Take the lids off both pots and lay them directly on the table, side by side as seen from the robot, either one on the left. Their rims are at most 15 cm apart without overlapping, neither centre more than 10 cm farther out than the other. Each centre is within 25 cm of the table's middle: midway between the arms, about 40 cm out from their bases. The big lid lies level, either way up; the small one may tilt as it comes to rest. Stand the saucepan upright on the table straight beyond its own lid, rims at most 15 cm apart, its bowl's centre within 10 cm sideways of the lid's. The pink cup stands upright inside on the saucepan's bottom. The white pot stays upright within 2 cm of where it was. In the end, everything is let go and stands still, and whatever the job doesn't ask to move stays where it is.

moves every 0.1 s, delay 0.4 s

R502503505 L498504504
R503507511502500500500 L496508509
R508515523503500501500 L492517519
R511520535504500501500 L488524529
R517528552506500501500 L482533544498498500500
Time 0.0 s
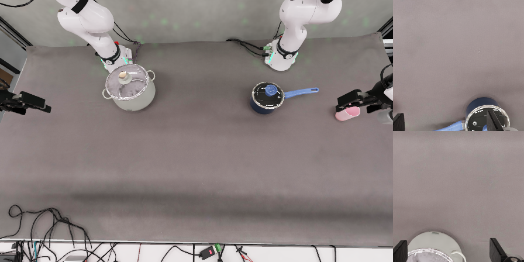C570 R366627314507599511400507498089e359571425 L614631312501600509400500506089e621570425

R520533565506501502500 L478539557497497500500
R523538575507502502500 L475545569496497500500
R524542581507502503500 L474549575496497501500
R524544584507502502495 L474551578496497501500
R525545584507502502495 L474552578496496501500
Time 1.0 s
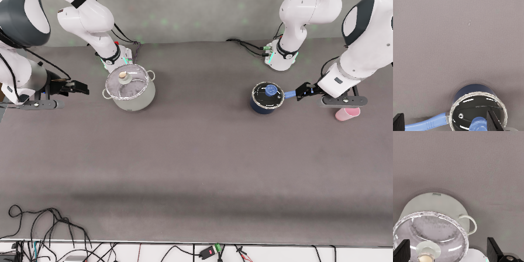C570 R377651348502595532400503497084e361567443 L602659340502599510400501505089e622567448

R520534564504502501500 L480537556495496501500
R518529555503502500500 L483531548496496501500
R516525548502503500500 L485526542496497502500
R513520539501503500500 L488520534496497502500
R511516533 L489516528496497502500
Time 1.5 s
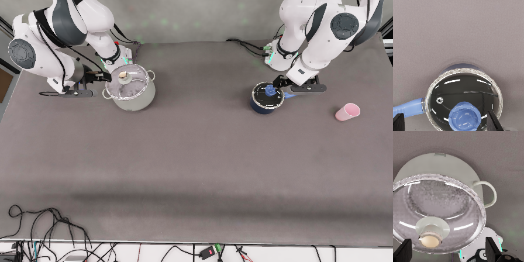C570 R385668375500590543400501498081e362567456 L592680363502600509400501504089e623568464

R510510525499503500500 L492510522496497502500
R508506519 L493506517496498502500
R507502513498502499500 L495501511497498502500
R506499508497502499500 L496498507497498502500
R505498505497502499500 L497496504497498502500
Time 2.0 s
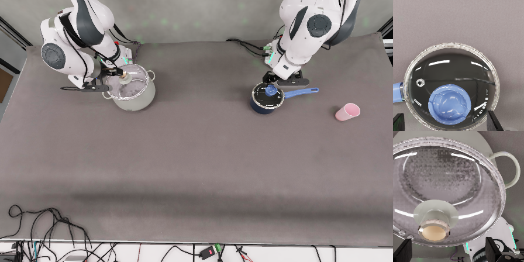C570 R389678391499587549400500498081e362568462 L588691376502600508400502502089e624569471

R505497504497502499500 L496495503497498502500
R505497504497502499500 L496495504497498502500
R505497504497502499500 L497495504497498502500
R503498503497502499500 L498496504497498501500
R502498503 L499496503
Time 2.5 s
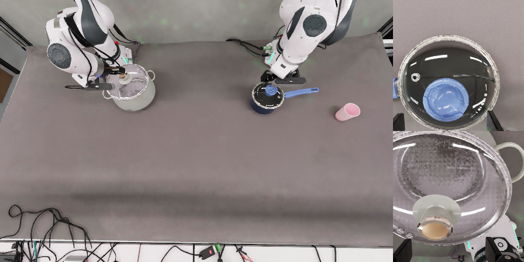C570 R390679394498586550400499498081e362568463 L587693379502600508400501502089e625570473

R500499502 L500498502
hold
hold
hold
L499501499
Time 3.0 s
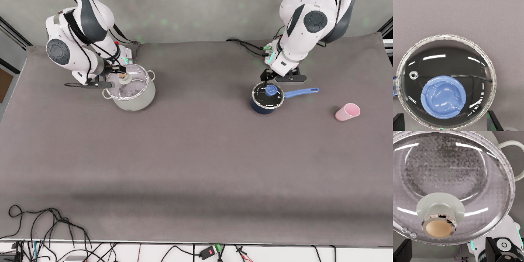C570 R391679395500588548400500500081e361569466 L586692379500600505400500500089e626571476

L499501499
L499501499
L499501499
L499501499
L499501499
L499501499
L499501499
L499501499
L499501499
R501500498 L499501499
R501499498 L499501499
R501498498 L499500498
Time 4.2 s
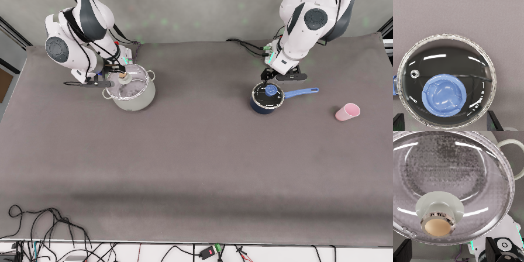C570 R391679395500588547400500500081e361569468 L586691380500600504400500500089e626571477

R501498499 L499500498
L499499498
L499499498
hold
hold
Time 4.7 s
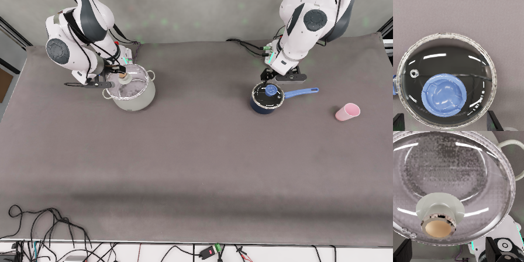C570 R391679395500588548400500500081e361569467 L586692380500600505400500500089e626571477

hold
hold
R500500501 L502500500
R501500501
R504501501 L503502498
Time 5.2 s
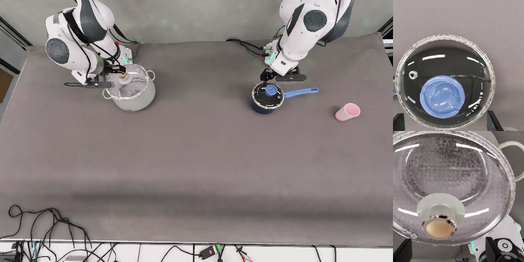C570 R391679394500588548400500500081e361569466 L586692379500600505400500500089e626571476

R508503501 L504504497
R510510504 L506511495
R512516506 L507518494
R510524509 L508528495
R507531513 L508535498
R503533514 L508537501
R500531515 L507535502
R499524511 L506525502
R499517507 L506517502
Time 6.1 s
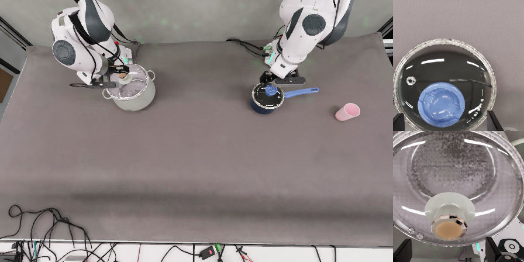C570 R395682396501587549400501499081e361569465 L586695378499600504400500499089e624569472

R499511504 L506509502
R499507502 L506504501
R500506501 L506502501
R500505501 L506501501
R500505501 L507501501
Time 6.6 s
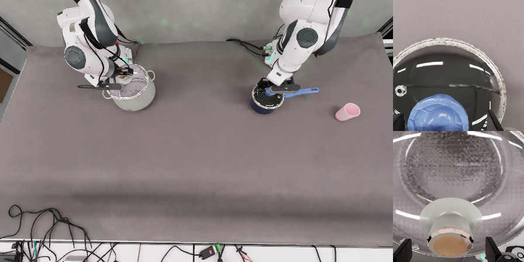C570 R396689400500587550400501499081e362568464 L586705378500600506400500499089e622567463

R499505501 L507501501
R498503501 L506501502
R498501501 L506501502
R499499500499501500460 L504500502499502500460
R499498500499500500460 L503499501499502500460
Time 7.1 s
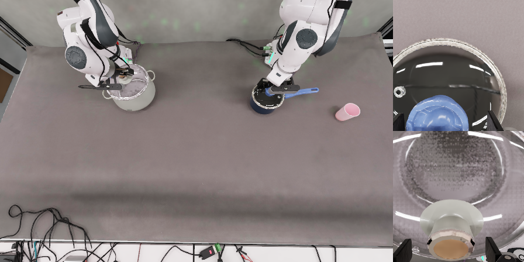C570 R396691400500587549400501500081e362568464 L586706378500600506400500499089e622567462

R499498500499500500460 L502497500499501500460
R499498500499500500460 L502497500499501500460
R499498500499500500460 L501497500499500500460
R499498500500500500460 L501497500499500500460
R499498500500500500460 L501497500499500500460
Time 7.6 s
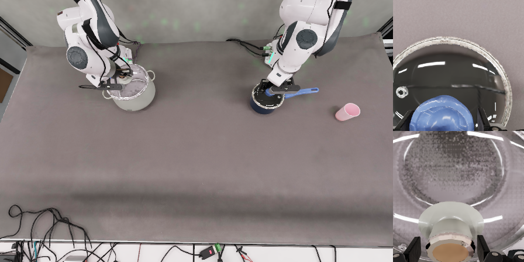C570 R396692401500587548400500500057e362568464 L587707378500600506400500500066e621567462

R499498500 L501497499
R499498500 L500497499
R499498500 L500497499
R499498500 L499498499
R499496499 L499497500
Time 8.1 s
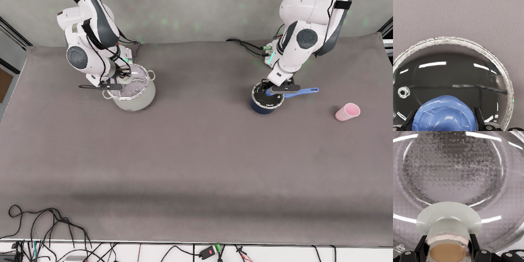C570 R396692401500588548400500500049e362568464 L588707379500600505400500500062e622567463

R500494499 L500496500
R500486500 L500488501
R500479500 L500481501
R500472501 L500475502
R501466500 L499470500
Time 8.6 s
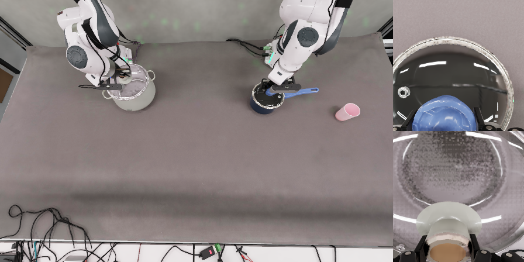C570 R395691401500588548400500500049e362569465 L588706378500600504400500500062e622568465

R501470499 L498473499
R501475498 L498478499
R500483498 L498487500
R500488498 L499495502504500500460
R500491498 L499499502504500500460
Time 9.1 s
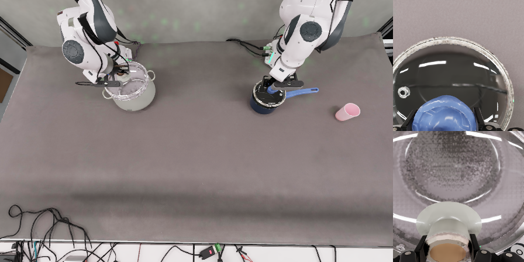C570 R395686401500588547400500500049e361569469 L588700378500600503400500500062e623569470

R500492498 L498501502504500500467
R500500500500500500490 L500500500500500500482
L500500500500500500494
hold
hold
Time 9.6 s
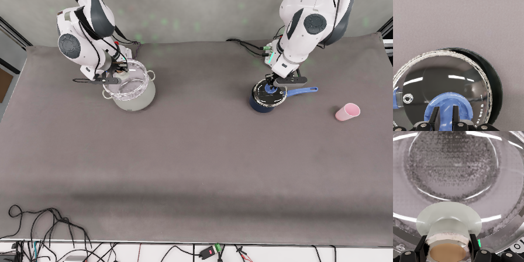C570 R395683401500589546400500500049e361570472 L588696378500600502400500500012e625570475

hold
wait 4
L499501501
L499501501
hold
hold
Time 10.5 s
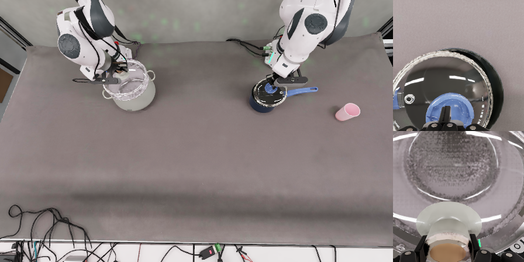C570 R395683401500589546400500500049e361570472 L589695378500600501400500500000e625570475

hold
hold
hold
L499501501501500499540
L499500501501500498540
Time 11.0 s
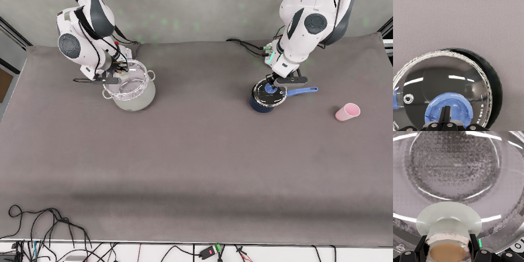C570 R396683402500589546400501500049e360570472 L588695378500600501400500500000e625570475

L498499502502500495540
L497498502504499492540
L494495503505499487540
L490493501506499485540
L489494499507499485536
L489496497508499486523
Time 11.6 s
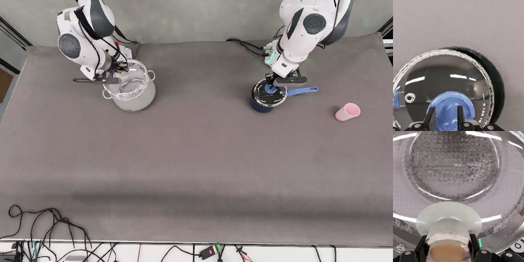C570 R396683402500589546400501500049e360570472 L589696379502600502400502501034e625570475

L491500495507499489511
L492502493506498493500
L494503493505498496500
L496503494504498498500
L497502494503498498500
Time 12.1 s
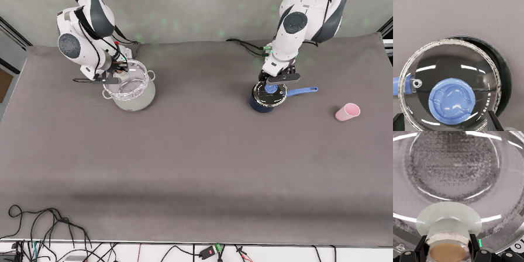C570 R396683401500589546400501500049e360570472 L588693382519598506402519502089e622570473

L497502495503498498500
L496501495503499499500
L496502496
L497502498
hold
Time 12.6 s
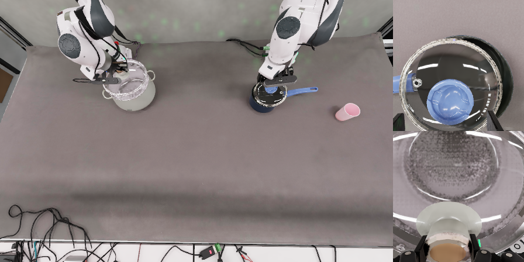C570 R396683401500589546400500500049e360570472 L587693381523597509403523502088e620569468

hold
L501499501
L501498501
L501498501
L501498501
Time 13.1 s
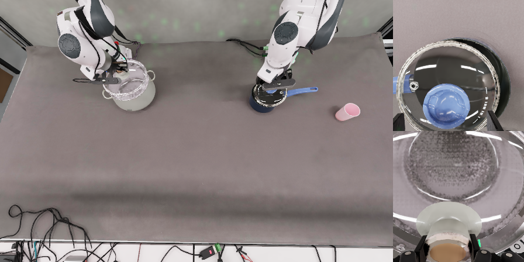C570 R396683401500589546400500500049e360570472 L586694380523597512403523502088e618568464

L501498501
L501498501
L501498501
L501498501
L501498501
L501498501
L501498501
L502499502
L502500502
L501501502
L501502502
L501502502
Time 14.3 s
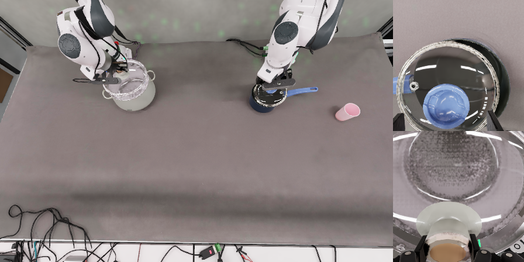C570 R396683401500589546400500500049e360570472 L586693379523597511403523501088e618568464

L500502501
hold
hold
hold
hold
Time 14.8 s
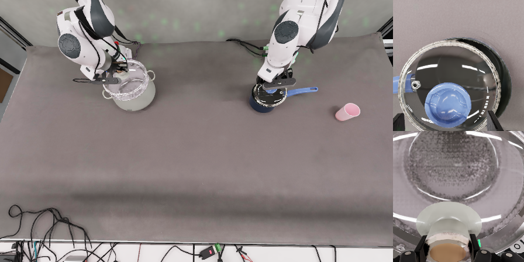C570 R396683401500589546400500500049e360570472 L586693380523597511403523501088e618568465

L499501500
L500503500
L502509501
L503516502
L505523502
L506529503
L506530502
L505531501
L502526499
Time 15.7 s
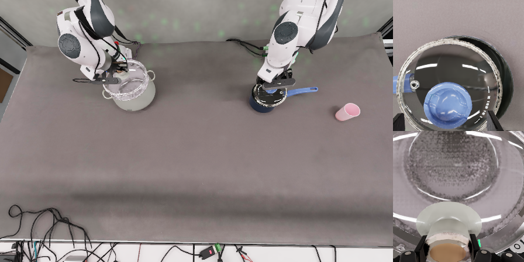C570 R396683401500589546400500500049e360570472 L587695381523597511403523502088e618568465

L500521498
L498515497
L498512496
L498510495
L498509495
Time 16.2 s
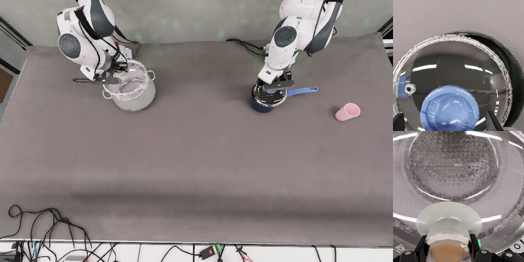C570 R395683401500589546400500500049e360570472 L590702383523597509403523503088e618568464

L498509495
L498509495
L498509496
L498507497
L497504497501499500460
L497500497501500500460
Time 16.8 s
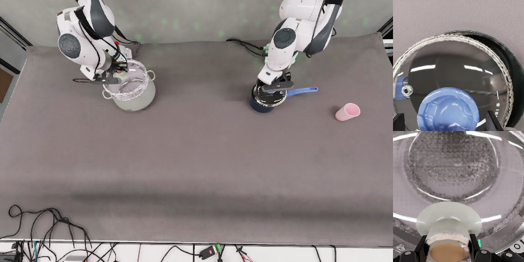C570 R395683401500589546400500500049e360570472 L590704383523597509403523503088e618567462

L498498498500500500460
L499497499500500499460
L500497501500500499460
L501497501500500499460
L501497501500500500460
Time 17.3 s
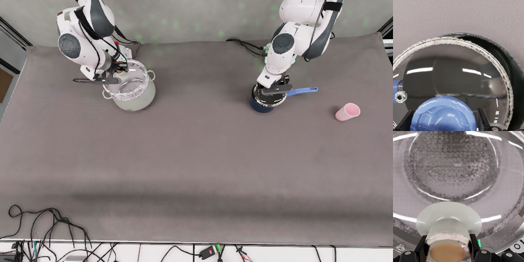C570 R395683401500589546400500500049e360570472 L589707382523597511403523501066e616567458

L501497501
L501497501
L501497501
L501497501
L501495501
L501493501
L501483501
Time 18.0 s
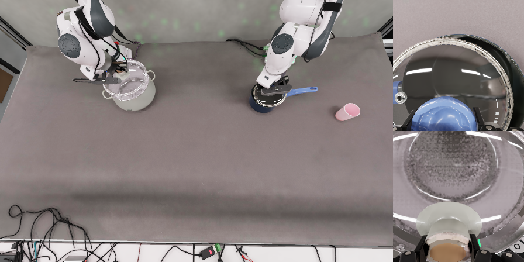C570 R395683401500589546400500500049e360570472 L589706381523597511403523502062e616567457

L501474501
L501466500
L500461501
L499466502498501502490
L498474504498502503490
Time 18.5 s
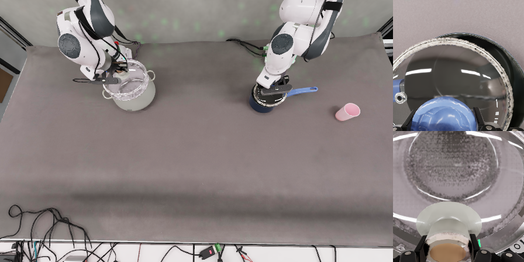C570 R395683401500589546400500500049e360570472 L589705382524596512403524502062e616567458

L497484506499502504490
L496492507500502504490
L496496507501502504490
L496498507501502504490
L496498507501502504490
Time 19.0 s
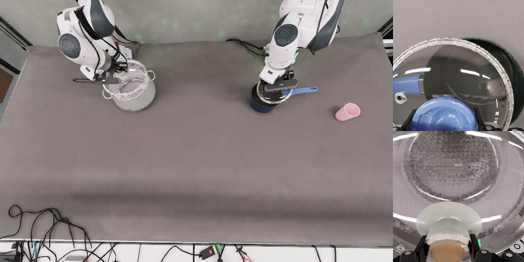C570 R395683401500589546400500500049e360570472 L590695380527596511404527500062e618568465

L495498507501502504490
L497498506500502503490
L499498505
L501499504
L502500503
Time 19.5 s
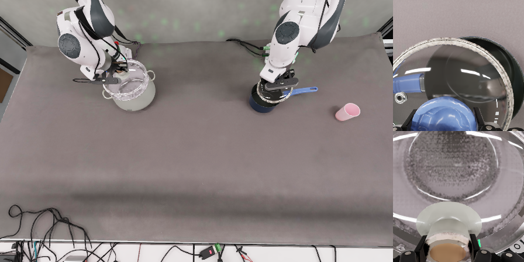C570 R395683401500589546400500500049e360570472 L590694380526596511403526500062e618568466

L502500501
hold
hold
L499501499
L499501499
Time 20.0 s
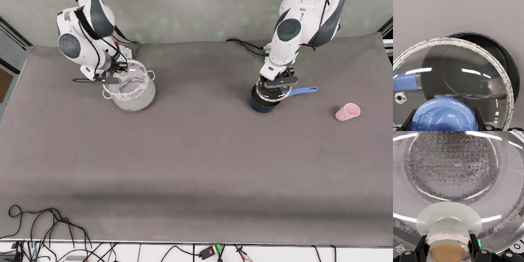C570 R395683401500589546400500500049e360570472 L589693382524597511403524502062e620569468

L499501499
L499501498
L499501499
L499501499
L499501498
L499501498
L499501498
L499501498
L499501498
L499501498
R506500496 L494502495
R511500492 L488502492500499501490
R525499482 L475502484500499503490
R538498474 L463503478500499504490
R556498463 L446504468499499505490
R569498456503501499490 L433506462499499505490
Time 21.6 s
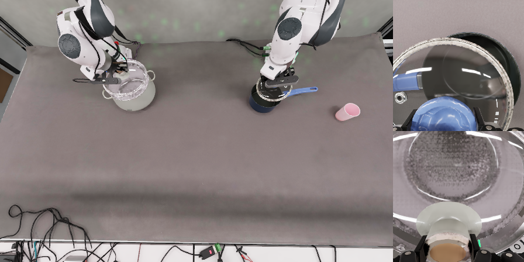C570 R396683401500589546400500500049e361570471 L589693381523597510403523502062e620569469

R581499450504501498490 L423507456500498506490
R587500447505501498490 L417509453500498507490
R589501445505501498490 L417515450500498507490
R588501444505501499490 L419522449499498507490
R585501443504501500490 L430537453499498506490
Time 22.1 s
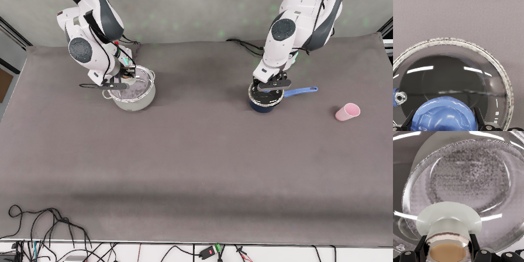C570 R408683390498590543400498499049e364568458 L576692373517598505402517502062e617568460

R583500443503500500490 L438549459499498506490
R580511447503500501490 L451557468499499505490
R576522451503499501490 L459560476499499504490
R561542463504499502490 L469555482499499503490
R548559473504499502490 L475549486499499502490
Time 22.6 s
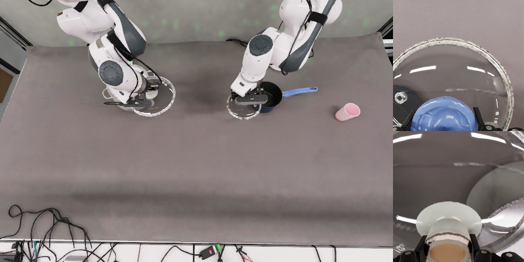C570 R438683370501589545400501500049e372572427 L548697357506600502400506501062e610569435

R535565481504499502490 L482539489
R528565485 L487532491
R523555489 L490524493
R520545491 L492519495
R516533495 L494515496
